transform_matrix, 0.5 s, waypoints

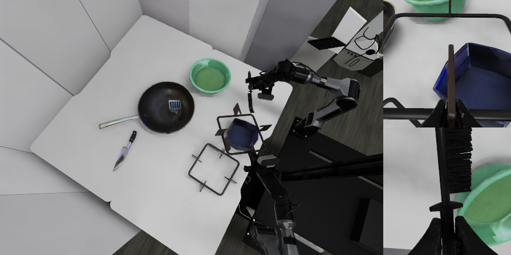R 363 -272 243, 34 -4 -94, 82 50 28, 11. L 215 37 244, 62 -57 -54, -75 -63 -21, 4. Camera 375 299 1095, 16 -26 -95, -86 -51 0
right matrix: -0.453 0.823 0.343 0.363 0.867 0.496 -0.043 -0.272 -0.205 0.279 -0.938 0.243; gripper: 0.011
left matrix: 0.220 -0.752 0.622 0.215 -0.532 -0.626 -0.570 0.037 0.818 -0.206 -0.538 0.244; gripper: 0.004

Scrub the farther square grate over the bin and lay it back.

right matrix: 0.175 0.960 0.217 0.415 0.982 -0.155 -0.103 -0.298 -0.065 0.231 -0.971 0.155; gripper: 0.000
left matrix: -0.060 -0.522 0.851 0.342 -0.906 -0.328 -0.265 0.070 0.418 -0.787 -0.454 0.308; gripper: 0.000
